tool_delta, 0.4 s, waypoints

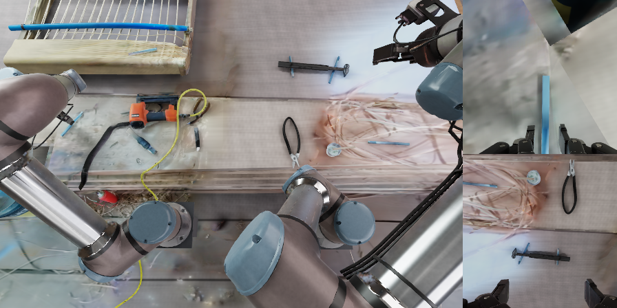R 394 499 412, -2 88 48, -100 -1 -2, 88. L -730 980 485, 0 100 0, -86 0 52, 30. Camera 999, 0 95 32, 100 0 0

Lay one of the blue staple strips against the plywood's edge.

L503499507500500500501
